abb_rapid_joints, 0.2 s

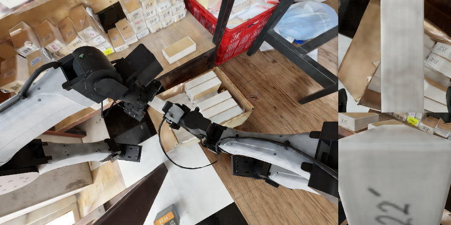R joints 66 100 35 48 9 -11, 208 83 117, 53 80 -28, 85 -48 23, 40. L joints -46 83 80 -77 -10 -108, 213 141 190, 24 1 -97, 86 -47 21, 98. Camera 54 -10 567, 29 17 -94, 10 -98 -15
T_ROB_R: MoveAbsJ [66.2,99.6,34.8,48.5,8.9,-11.5], vmax, fine, tool0;
T_ROB_R: g_MoveTo 40.4;
T_ROB_L: MoveAbsJ [-46.1,83.2,79.6,-76.9,-10.3,-107.5], vmax, fine, tool0;
T_ROB_L: g_MoveTo 97.9;

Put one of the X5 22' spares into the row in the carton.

T_ROB_R: MoveAbsJ [66.2,99.6,34.8,48.5,8.9,-11.3], vmax, fine, tool0;
T_ROB_R: g_MoveTo 14.6;
T_ROB_L: MoveAbsJ [-47.1,83.9,77.2,-71.4,-11.5,-108.7], vmax, fine, tool0;
T_ROB_L: g_MoveTo 98.2;
